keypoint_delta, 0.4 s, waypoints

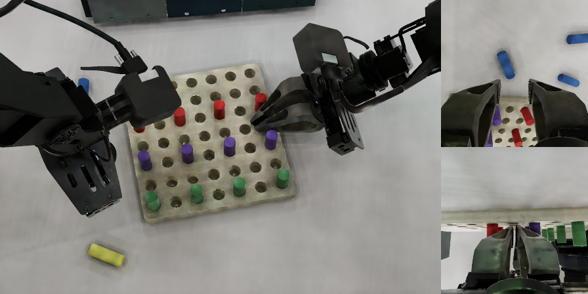R 52 674 344, -82 55 -15, 17 -2 -99, 2. L -156 643 282, -8 97 22, -46 -23 86, 31. Camera 702, 0 91 42, 100 0 0

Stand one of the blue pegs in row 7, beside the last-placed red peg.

R498510496504505494505505494 L521523549449507409476489414
